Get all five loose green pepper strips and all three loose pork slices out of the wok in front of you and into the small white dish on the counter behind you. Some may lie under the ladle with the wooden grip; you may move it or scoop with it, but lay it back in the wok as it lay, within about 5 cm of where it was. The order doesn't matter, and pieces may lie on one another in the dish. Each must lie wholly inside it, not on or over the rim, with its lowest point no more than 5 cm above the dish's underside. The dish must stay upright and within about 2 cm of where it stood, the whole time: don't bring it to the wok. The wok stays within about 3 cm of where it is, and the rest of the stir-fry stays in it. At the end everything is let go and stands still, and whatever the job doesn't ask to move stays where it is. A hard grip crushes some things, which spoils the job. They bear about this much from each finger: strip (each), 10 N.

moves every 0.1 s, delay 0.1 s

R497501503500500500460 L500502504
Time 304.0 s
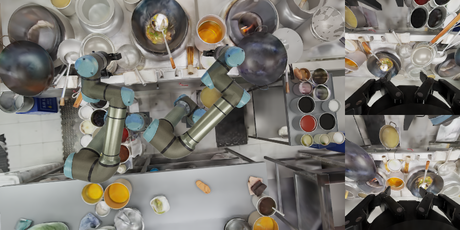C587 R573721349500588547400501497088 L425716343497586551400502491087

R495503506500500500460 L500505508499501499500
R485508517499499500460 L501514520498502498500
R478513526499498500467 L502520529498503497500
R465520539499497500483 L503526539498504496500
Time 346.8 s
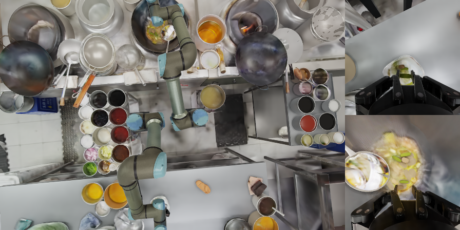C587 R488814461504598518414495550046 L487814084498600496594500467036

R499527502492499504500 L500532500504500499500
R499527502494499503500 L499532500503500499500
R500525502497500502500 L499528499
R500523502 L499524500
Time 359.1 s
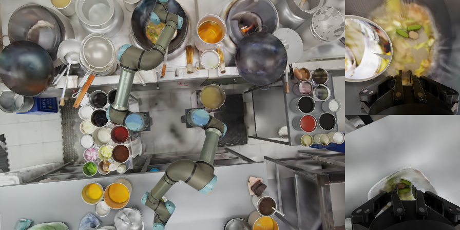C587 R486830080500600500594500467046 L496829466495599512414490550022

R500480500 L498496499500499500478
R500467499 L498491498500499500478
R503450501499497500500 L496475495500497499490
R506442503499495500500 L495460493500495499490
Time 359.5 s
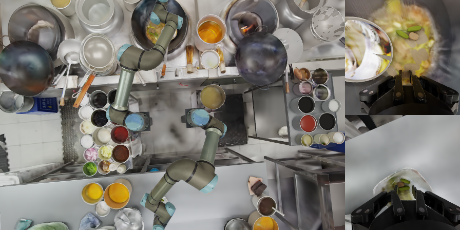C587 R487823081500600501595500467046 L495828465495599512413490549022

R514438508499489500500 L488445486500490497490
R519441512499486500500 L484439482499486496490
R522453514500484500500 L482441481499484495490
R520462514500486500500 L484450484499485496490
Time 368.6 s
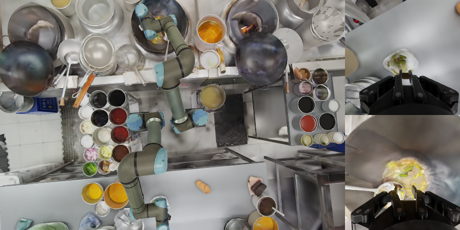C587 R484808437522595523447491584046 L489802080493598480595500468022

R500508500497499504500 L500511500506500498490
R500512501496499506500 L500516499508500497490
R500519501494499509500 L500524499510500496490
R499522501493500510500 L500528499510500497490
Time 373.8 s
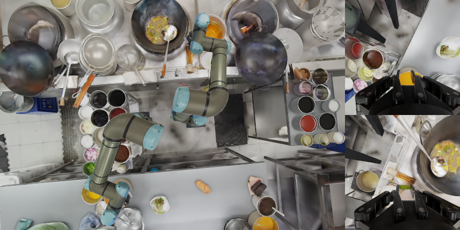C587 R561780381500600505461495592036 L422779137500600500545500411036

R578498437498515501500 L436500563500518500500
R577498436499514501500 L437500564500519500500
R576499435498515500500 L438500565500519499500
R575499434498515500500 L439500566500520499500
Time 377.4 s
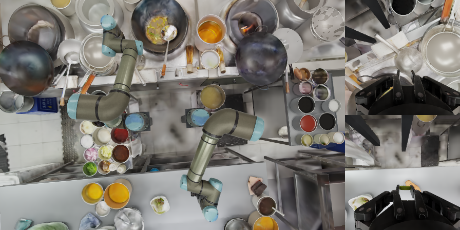C587 R549780124499600498600501498036 L434782392501600507408498540036

R420510439498511500500 L556514570504516499500
R420512439497511500500 L556517570505516499500
R420516440497511500500 L555522568506515498500
R420519441496511501500 L555527567506515498500
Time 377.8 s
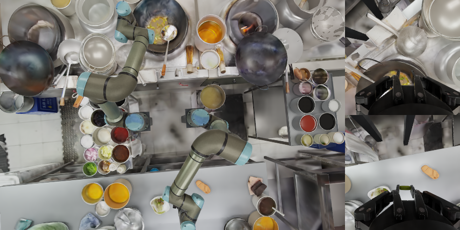C587 R519783102498600495599501484036 L455787417504599513418496558036

R423526445494510501500 L552535562507514496500
R427531447493510501500 L549540558509514495500
R442535458492508501500 L537543543509511494500
R455536467492507502500 L528541533508508494500
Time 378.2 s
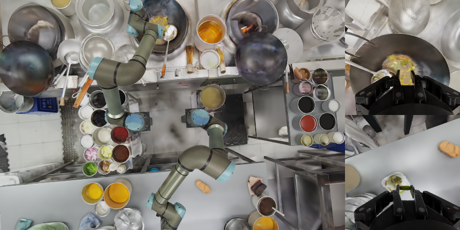C587 R495791085496599488596501473036 L471798436512597521428494569036

R475528483493504501500 L515530517505504496500
R486522490496503501500 L508521510503503498500
R496510497 L503509503
R499508499 L501506501
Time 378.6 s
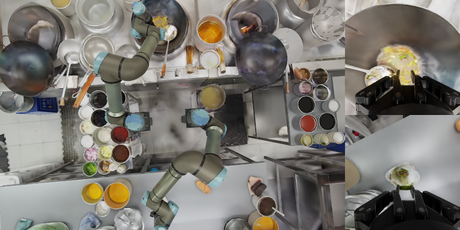C587 R485800078492598480595501468036 L477808443518595526432493573036

R501504501 L500502500
R501504501 L500502500
R500502500 L500502500
R500501500
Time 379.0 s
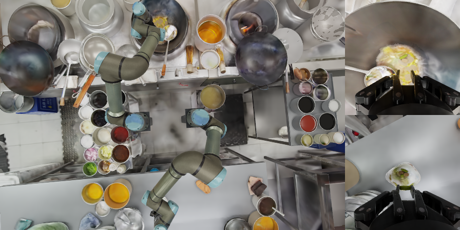C587 R485801078493598480595501468036 L477809442518595526432493573036

hold
hold
hold
hold
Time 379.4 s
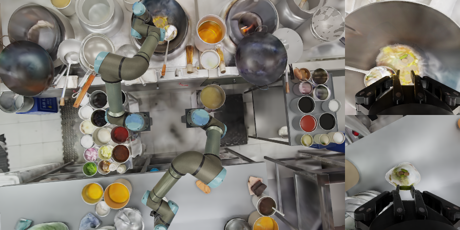C587 R485801078493598480595501468036 L477809443518595526432493573036

hold
hold
R500502500501500499500 L500502500
R500503500 L499503500499499501500
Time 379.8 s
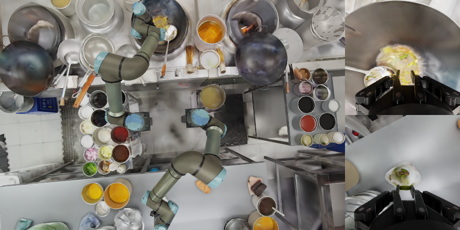C587 R486801078493598480595501468036 L477809443518595526432493573036

R500510500505500498500 L499508500497499503500
R500516500508500497500 L498512500495499506500
R500526500511500496500 L499519500493499508500
R500530500511500496500 L498522501492499509500
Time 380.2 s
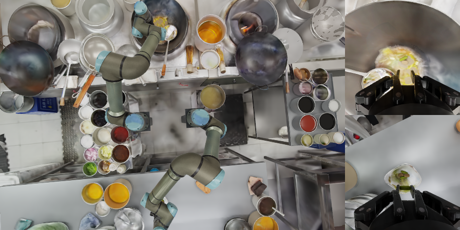C587 R486806078496599489595500468036 L476813442512597521432493573036

R500533500509500497500 L498525501492498508500
R500532500507501498500 L498526501492499508500
R501533500504501499500 L499527501494499506500
R500533500503500499500 L499527502496500505500
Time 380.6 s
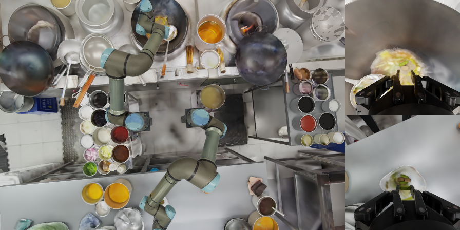C587 R486818078500600499594500467036 L475822443502599511431493572036

R500529500 L499524502498499502500
R500526501 L500522502
R500517500 L501515502
R500512501 L500509501
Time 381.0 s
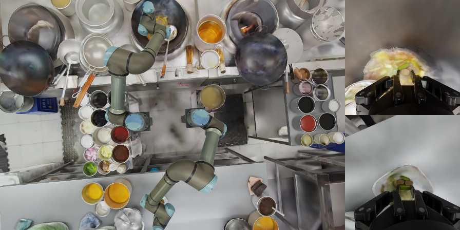C587 R486827078500600500595500467036 L475830444500600510431493572036

R500506501500500500510 L500504500
R500504501500500500510 L500502500
R500503501500500500509 L500502500500500500464
L499502500500500500464
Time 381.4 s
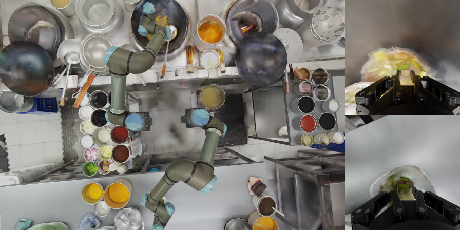C587 R486828078500600500595500467046 L475831444500600510431493572035

R500498501 L499502500500500500465
R500494500 L499501500500500500477
R500481501 L499496499500500500477
R499468499 L499491498500500501477
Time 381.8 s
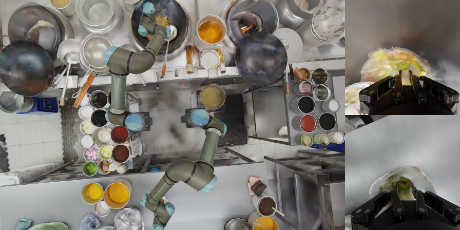C587 R486827079500600500595500467046 L475831444500600510431493572023

R503452502500498500500 L497474494500497500490
R505445503500495500500 L495459492500495500490
R513441508500490500500 L490442486500490499490
R518444512499486501500 L484435483500486499490
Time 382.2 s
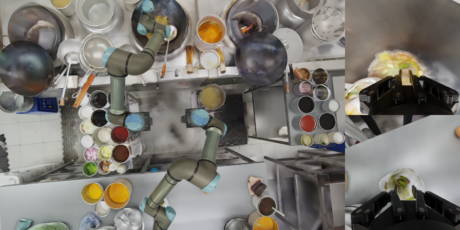C587 R488809080501600501596500473046 L474820441499600509427493568023

R521454515499485501500 L482438482501484498490
R520464514499485500500 L484447484501486498490
R514478510500490500500 L489466488501491499490
R510486506500493500500 L493477493500494500490
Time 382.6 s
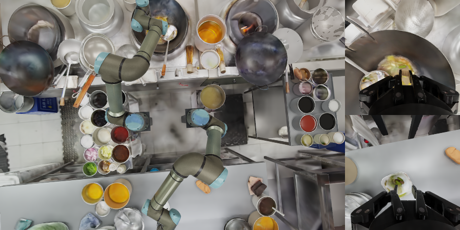C587 R495796085500600500600500491046 L468800435500600509416495554023

R504494503 L497491497
R502496501 L499494499
R500498501 L499497500
R500498500 L499497500
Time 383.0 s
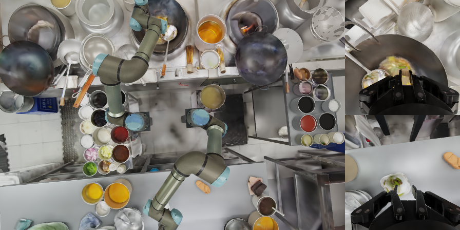C587 R496795085500600500600500493046 L467799434499600509415495552023

R500498500 L499497500
R500497500 L500498500
R500497500
hold
hold
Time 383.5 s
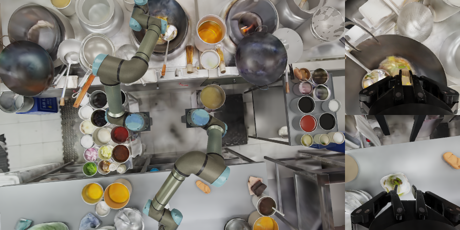C587 R496794085500600500600500493046 L467798434499600509415495552023

hold
R503496502 L498496498
R506493504500498500500 L496492496500499500490
R521485515500494500500 L487483485500496499490
R533480523500490500500 L479477475500493499490
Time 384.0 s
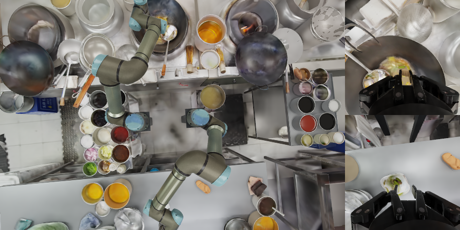C587 R498792087500600500600500494046 L466796433499600509414495551023

R554477538500486500500 L465473457500489499490
R565479546500484500500 L458474447499487499490
R578483556500481500500 L449478437499484498490
R580485558500481500500 L447481434498484498490
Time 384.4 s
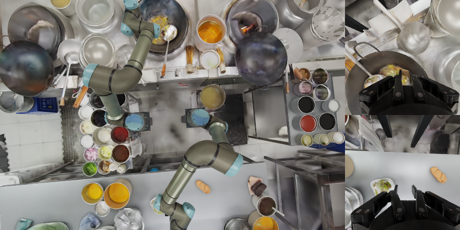C587 R517784100500600500599500512046 L453787417499600509408496539023

R582489560500480500500 L445486431498483498490
R581492561500481500500 L445488430498483499490
R581495562500480500500 L446492429499483499490
R580496562500480500500 L446493430499483499490
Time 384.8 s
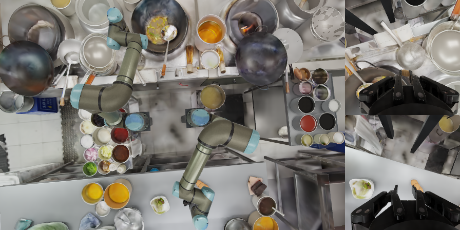C587 R548780122500600500593500536046 L433782393500600506402498518023

R579497563500480500500 L447495429499483499490
R579498564500480500500 L447496429498483499490
R578499566500480500500 L448497428498483499490
R577499567500479500500 L448498428498482499490
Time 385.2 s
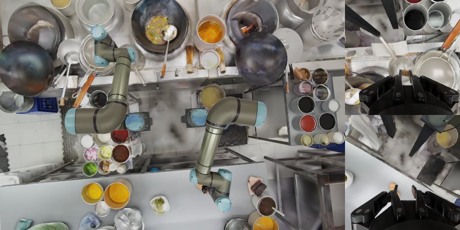C587 R581779148500600500579500561046 L411780364499600504400500494023

R576500569500478500500 L449499427499482499490
R575500570500477500500 L450499426499482499490
R572501572500476500500 L451499425499481499490
R570501574501476500500 L452500425499481499490
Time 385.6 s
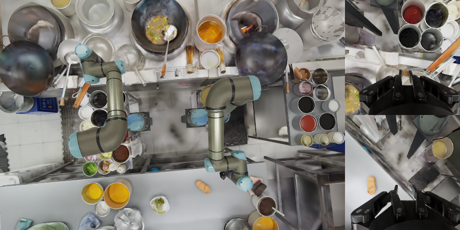C587 R609779173500600499558501581046 L392779337500600503404500471023

R566501577501474500500 L454500424499480499490
R564501580501473500500 L456500423499480499490
R557501584500470500500 L459500421499479499490
R553501587500469500500 L461500420499479500490
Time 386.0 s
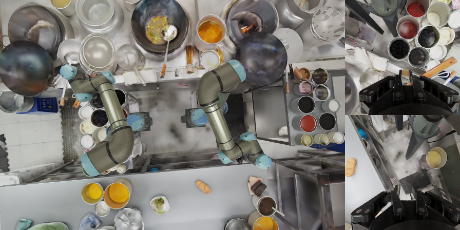C587 R633779201500600500527500596046 L375779309500600502415501447023

R544501591500467500500 L465500418499478500490
R538501594500466500500 L468500417499477500490
R526501598500463500500 L474501415499476499490
R518501600500461500500 L478501413499476499490
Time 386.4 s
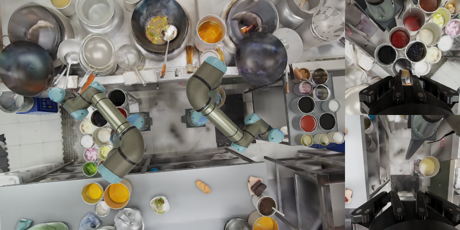C587 R648779235500600500484500599046 L362779279500600501434500425023

R505502601500460500500 L486500412500475500490
R497501601500460500500 L491500411500474500490
R484501600500460501475 L500500411500473500490
R476501599500461501475 L505501411500473499490
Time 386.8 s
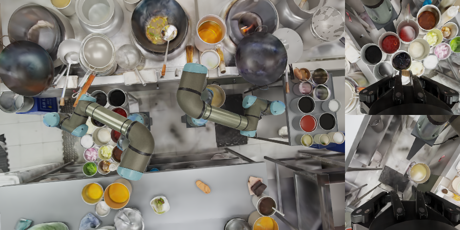C587 R648779272501600500437501578045 L358779246500600500462500408023

R463502594500463501476 L515500413500474500490
R456501591501464500493 L520500414500474500490
R447501586501466500500 L529500416500475500490
R441501584501467500500 L533501417500475500490
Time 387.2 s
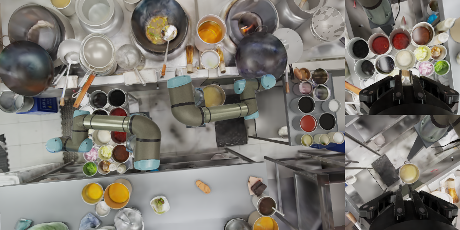C587 R636779302500600500411500546021 L363779218500600500490500400023

R436501578501470500500 L540500421500477500490
R432501576501471500500 L543500423500477500490
R429502573501473500500 L549500426500479500490
R426502571501474500500 L551500427500479500490
